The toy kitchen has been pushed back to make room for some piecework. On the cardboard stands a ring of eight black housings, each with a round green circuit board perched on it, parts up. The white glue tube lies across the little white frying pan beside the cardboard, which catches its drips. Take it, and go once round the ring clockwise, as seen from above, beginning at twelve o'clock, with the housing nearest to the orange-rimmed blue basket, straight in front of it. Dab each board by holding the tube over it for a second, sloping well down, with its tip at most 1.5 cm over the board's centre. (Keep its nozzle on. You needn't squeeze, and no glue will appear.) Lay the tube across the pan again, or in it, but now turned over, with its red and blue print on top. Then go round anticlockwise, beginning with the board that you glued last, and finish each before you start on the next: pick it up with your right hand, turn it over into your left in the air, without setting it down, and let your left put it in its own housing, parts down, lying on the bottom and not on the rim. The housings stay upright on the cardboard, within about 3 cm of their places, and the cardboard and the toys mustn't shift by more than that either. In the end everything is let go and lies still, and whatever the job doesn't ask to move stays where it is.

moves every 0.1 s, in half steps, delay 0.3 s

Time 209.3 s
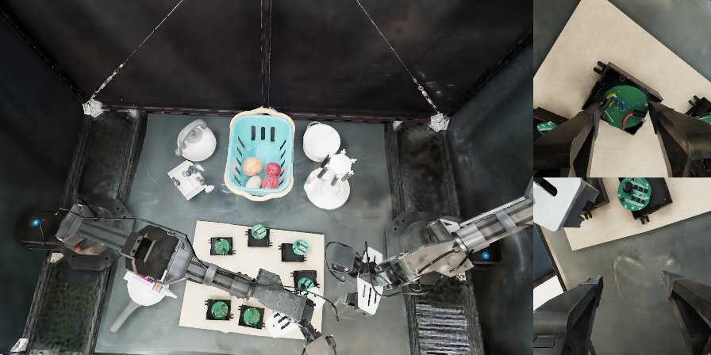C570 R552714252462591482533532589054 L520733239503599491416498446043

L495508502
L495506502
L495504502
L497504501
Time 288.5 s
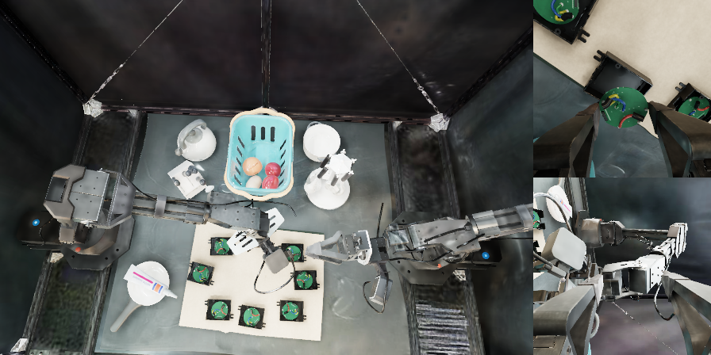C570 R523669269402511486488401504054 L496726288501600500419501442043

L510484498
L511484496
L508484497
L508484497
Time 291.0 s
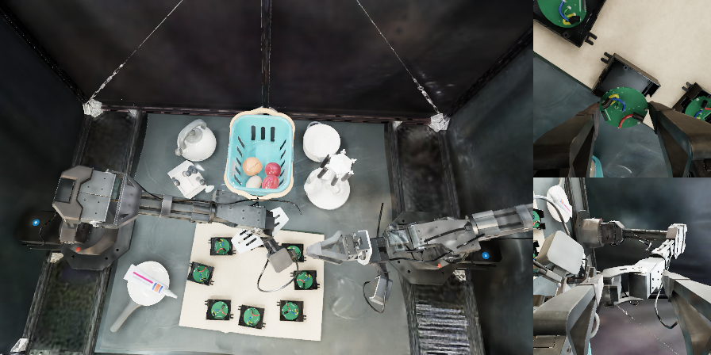C570 R523669269402511486488401504054 L498726288501600501418501443043

L491536500500500504490
L491536500
L491538500
L489538500499500506490
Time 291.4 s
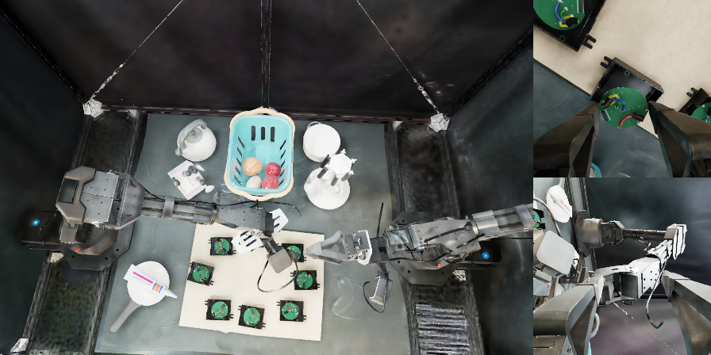C570 R523669269402511486488401504054 L498729288502600500418502443043

L489532500499500506490
L488526501499500506490
L489524500499500506490
L491522500499500506490
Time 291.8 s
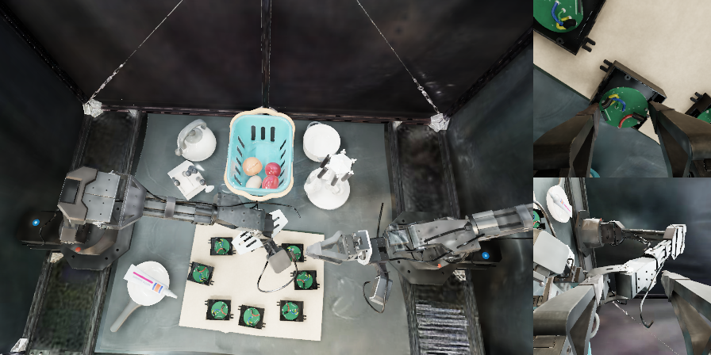C570 R523669269402511486488401504054 L498731288502600500418502443043

L491522500501502507490
L491518500
L495510502
L497504501
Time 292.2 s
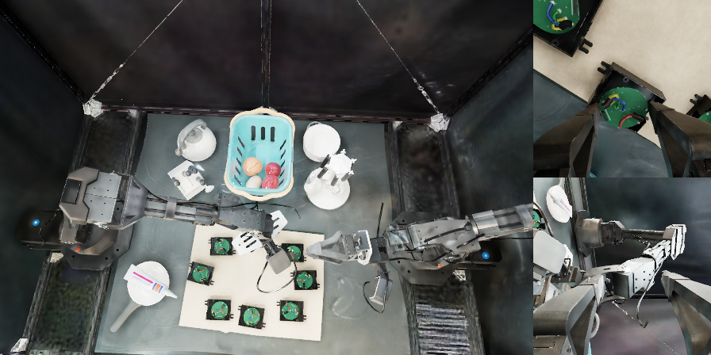C570 R523669269402511486488401504054 L498733288501600500417501444043

L499504502
hold
hold
hold
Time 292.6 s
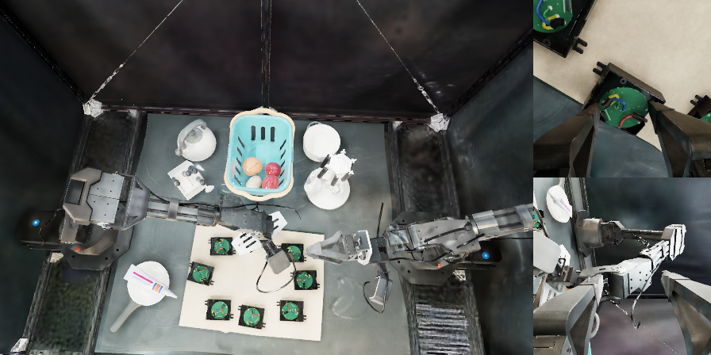C570 R523669269402511486488401504054 L497734288499600500417500444043

hold
L500500500500498500514
L500500500498500499505
hold
hold
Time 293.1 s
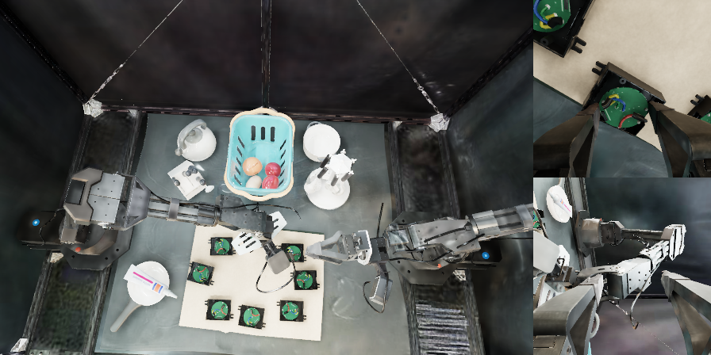C570 R523669269402511486488401504054 L497735288499600500417499444045

hold
hold
hold
hold
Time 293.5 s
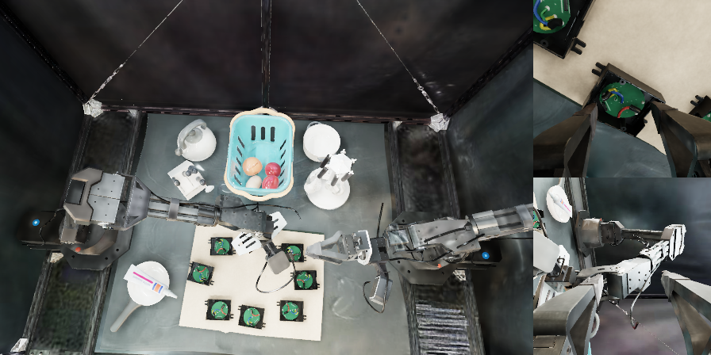C570 R523669269402511486488401504054 L497735288499600500417499444048

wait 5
L500486500
L500476500
L490446498501500498510
L481418494500500496510
L457400489499500497506
L435396484
L424398479
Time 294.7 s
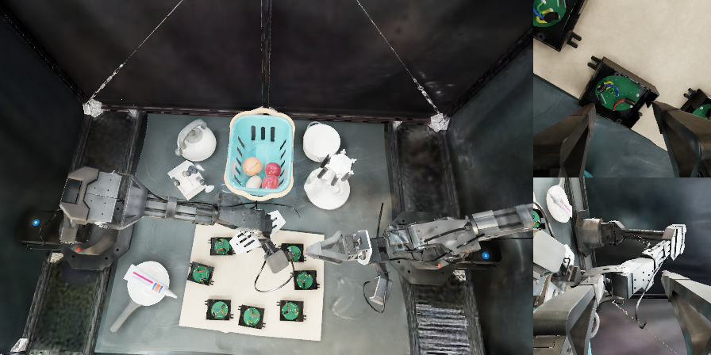C570 R523669269402511486488401504054 L495731288498600500417498444054

L419404475
L435428478
L454450486
L474474490
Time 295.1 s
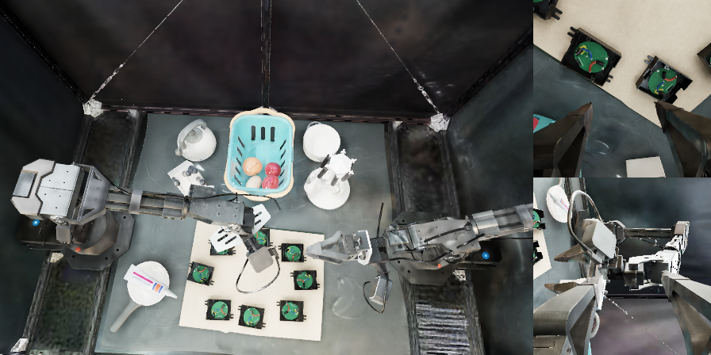C570 R523669269402511486488401504054 L484714287499600499417499444057

L488488492
L496498494
L498498495
L499498493
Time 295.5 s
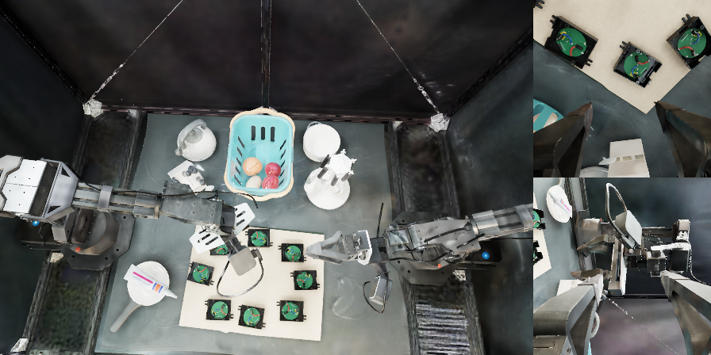C570 R523669269402511486488401504054 L477705285499600499417499444057

L499498493
L501498494
hold
hold
hold
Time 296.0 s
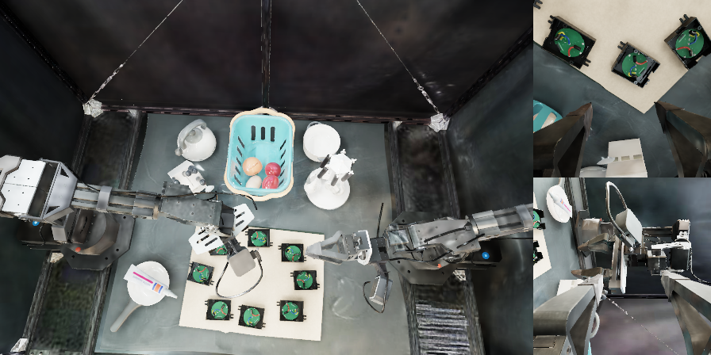C570 R523669269402511486488401504054 L477705284499600499417499444057

hold
hold
hold
hold
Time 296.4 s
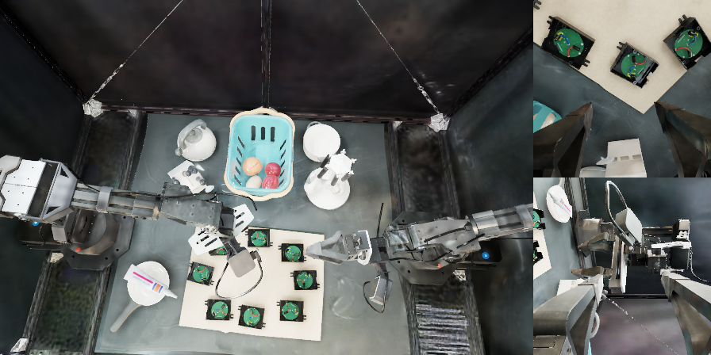C570 R523669269402511486488401504054 L476705284499600499417498444057

hold
hold
hold
hold
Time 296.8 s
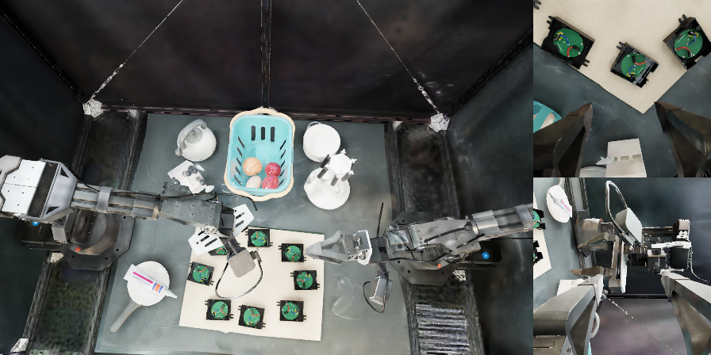C570 R523669269402511486488401504054 L476705284499600499417498444057

hold
hold
hold
hold
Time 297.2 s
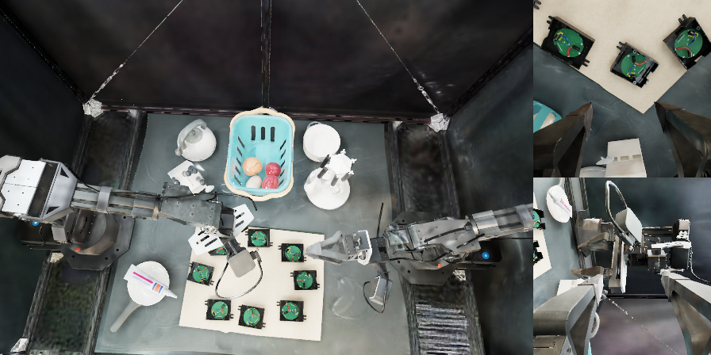C570 R523669269402511486488401504054 L476705284499600499417498444057

done
